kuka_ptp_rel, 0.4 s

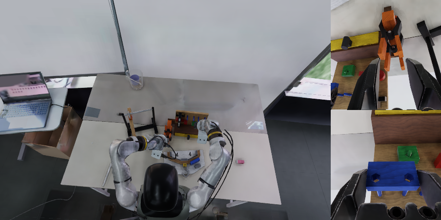R joints -116 -54 126 35 -30 -50 19, 401 -200 157, 48 -4 -88, 10 100 0, 56. L joints -133 36 -125 -11 15 -12 -33, 312 5 150, 48 -16 -86, 33 94 1, 28. Camera -90 -17 1136, 51 2 -86, 4 -100 0

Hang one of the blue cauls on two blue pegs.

R: PTP_REL {A1 0.25, A2 0.93, A3 0.10, A4 2.26, A5 -0.36, A6 -1.13, A7 -1.00}
R: GRIP(14.0)
L: GRIP(28.1)
